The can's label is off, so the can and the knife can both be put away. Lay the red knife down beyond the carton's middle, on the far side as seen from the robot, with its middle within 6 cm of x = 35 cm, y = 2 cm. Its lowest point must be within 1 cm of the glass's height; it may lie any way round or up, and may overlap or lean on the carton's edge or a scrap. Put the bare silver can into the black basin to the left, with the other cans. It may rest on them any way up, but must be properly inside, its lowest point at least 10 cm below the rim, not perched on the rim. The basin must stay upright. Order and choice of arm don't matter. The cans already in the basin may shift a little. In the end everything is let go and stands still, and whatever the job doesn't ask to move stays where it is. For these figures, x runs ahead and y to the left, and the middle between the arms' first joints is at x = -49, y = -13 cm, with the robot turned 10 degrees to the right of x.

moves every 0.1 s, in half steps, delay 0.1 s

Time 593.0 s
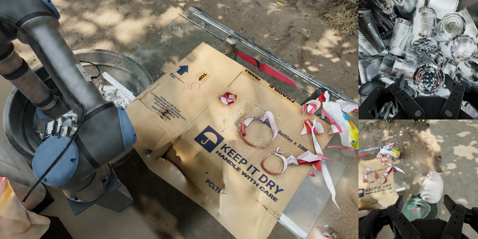C563 R593586207539587530559502419088 L379774402500600500598500517088

L498482501
L500470500
L500456500
L500450500
L500428500
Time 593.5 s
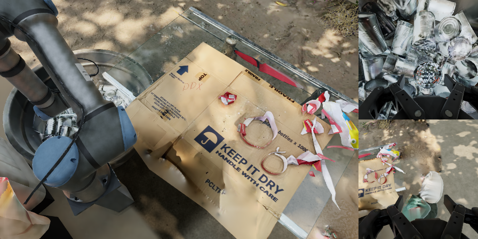C563 R593586207539587530559502419088 L379768402500600500598500517088

L502410499
L502384499
L500370500
L500362500
L500364500
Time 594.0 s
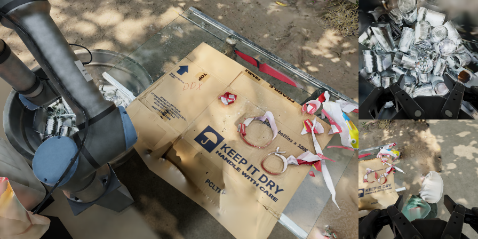C563 R593586207539587530559502419088 L379741402500600500598500517088

L502378499
L502392499
L502426499
L502450499
L502480499
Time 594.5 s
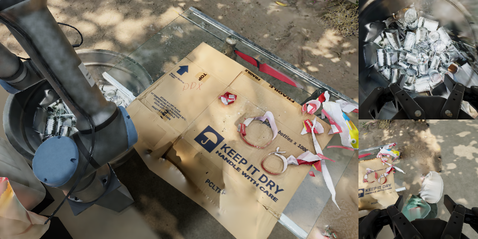C563 R593586207539587530559502419088 L379720402500600500598500517088

L502492499
hold
hold
hold
hold
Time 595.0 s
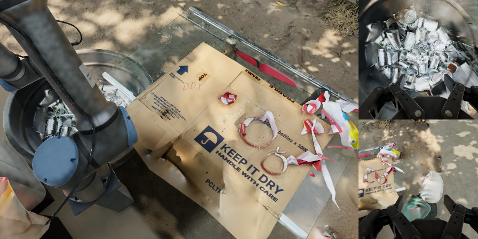C563 R593586207539587530559502419088 L379718402500600500598500517088

hold
hold
hold
hold
hold
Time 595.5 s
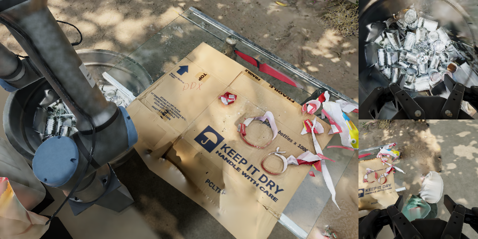C563 R593586207539587530559502419088 L379718402500600500598500517088

hold
hold
hold
hold
hold
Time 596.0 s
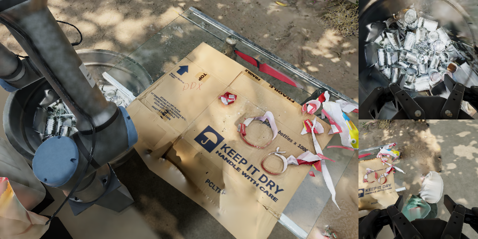C563 R593586207539587530559502419088 L379718402500600500598500517088

done
